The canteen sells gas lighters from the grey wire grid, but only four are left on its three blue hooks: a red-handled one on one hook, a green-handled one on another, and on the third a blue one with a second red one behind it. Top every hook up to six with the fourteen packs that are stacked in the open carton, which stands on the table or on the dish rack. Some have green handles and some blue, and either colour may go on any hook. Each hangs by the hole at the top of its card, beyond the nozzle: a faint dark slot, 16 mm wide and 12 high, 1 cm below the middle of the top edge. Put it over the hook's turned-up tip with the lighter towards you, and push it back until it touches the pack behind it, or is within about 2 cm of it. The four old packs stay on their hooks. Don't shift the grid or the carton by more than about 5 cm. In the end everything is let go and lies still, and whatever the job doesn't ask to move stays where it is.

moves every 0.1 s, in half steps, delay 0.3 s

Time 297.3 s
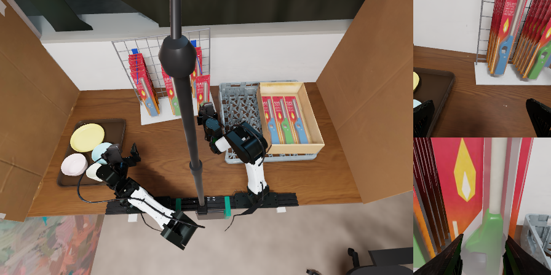C560 R499697414478495597598500522036 L411695352490514599599488512091

R495506516
R497506516496500499490
R497506509
R497504505
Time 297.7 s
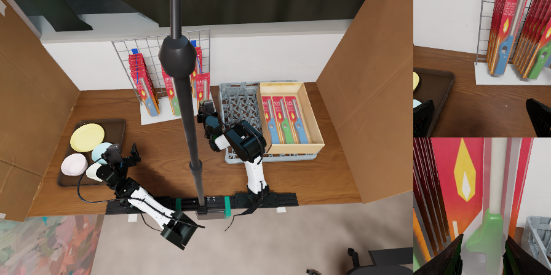C560 R498697417478495597598500522036 L411695352490514599599488512091

R496504501
R498504501
R498506501
R498506501
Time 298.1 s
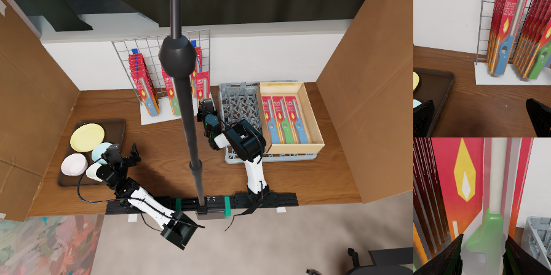C560 R498697418478496598598499522036 L411695352490514599599488512091

R498504501
hold
hold
hold
